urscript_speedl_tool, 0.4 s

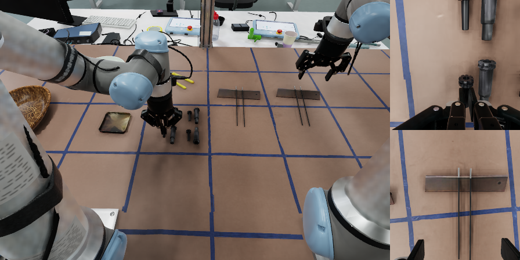R 417 448 625, 1 99 12, 99 0 -11, 89. L -101 551 473, -1 100 0, 100 1 -1, 8. Camera 591, 1 76 65, 100 -1 0

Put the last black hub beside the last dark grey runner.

speedl(in_tool([0.000, 0.000, 0.000, 0.00, 0.00, 0.00]), a=5) # right
rq_move(0) # right
speedl(in_tool([0.000, 0.002, 0.021, 0.00, 0.00, 0.00]), a=5) # left
rq_move(188) # left
